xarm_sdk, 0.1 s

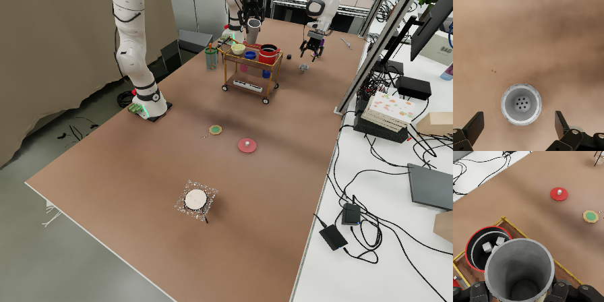R 403 -62 357, 40 -40 -82, -72 -70 -1, 63. L 666 318 94, -8 -32 -94, -97 24 0, 87. Camera 825 -1088 780, -30 52 -80, 87 49 -1
right.set_servo_cartesian([402.8, -62.0, 356.9, -179.1, -34.7, -46.2])
right.set_gripper_position(608)
left.set_servo_cartesian([666.2, 317.8, 94.2, -179.9, -19.6, -104.1])
left.set_gripper_position(844)

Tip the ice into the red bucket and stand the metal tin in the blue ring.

right.set_servo_cartesian([399.1, -61.4, 329.6, -179.3, -48.9, -45.0])
right.set_gripper_position(216)
left.set_servo_cartesian([666.2, 317.7, 94.2, -179.9, -19.7, -104.2])
left.set_gripper_position(846)
